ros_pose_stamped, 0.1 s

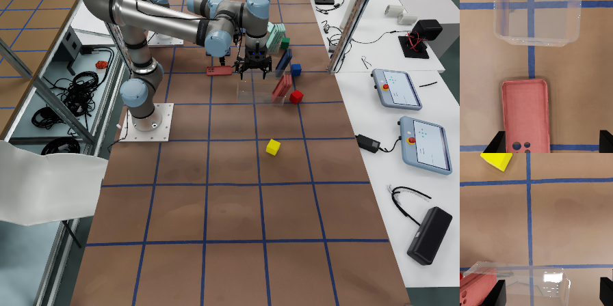R 523 -346 269, 0 0 -100, -100 -1 0, 88. L 387 -26 108, 5 0 -100, 1 -100 0, 88. Camera 431 -1136 1006, -1 50 -87, 100 -1 -1
right_pose: {position: {x: 0.5227, y: -0.3459, z: 0.2687}, orientation: {x: 0.710, y: -0.704, z: -0.001, w: 0.001}}
right_gripper: {position: 0.0884}
left_pose: {position: {x: 0.3873, y: -0.0262, z: 0.1083}, orientation: {x: 1.000, y: 0.003, z: 0.027, w: 0.000}}
left_gripper: {position: 0.0878}

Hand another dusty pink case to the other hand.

right_pose: {position: {x: 0.5229, y: -0.3462, z: 0.2688}, orientation: {x: 0.710, y: -0.704, z: 0.000, w: 0.001}}
left_pose: {position: {x: 0.3425, y: 0.0063, z: 0.0931}, orientation: {x: 1.000, y: 0.016, z: 0.001, w: -0.001}}
left_gripper: {position: 0.0884}
